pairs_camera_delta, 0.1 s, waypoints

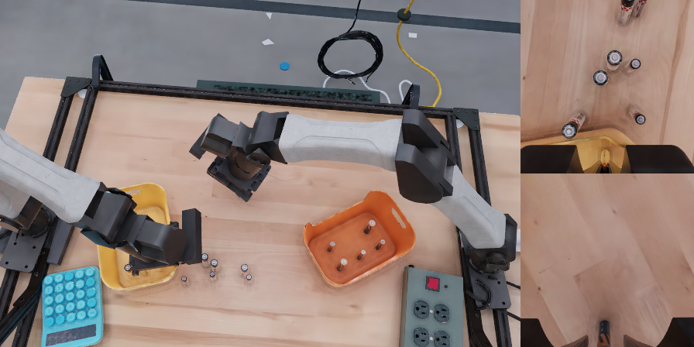R -26 35 1016, -30 26 92, 53 -76 38, 38. L -206 175 940, 30 40 87, 7 90 -44, 7. Camera 967, 2 -44 -90

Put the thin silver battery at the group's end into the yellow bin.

R: rotation rx=+0.4 ry=+0.5 rz=+0.4 grip=-38 | L: position x=+1 y=-1 z=-1 rotation rx=+0.2 ry=+0.4 rz=-0.5 grip=+26
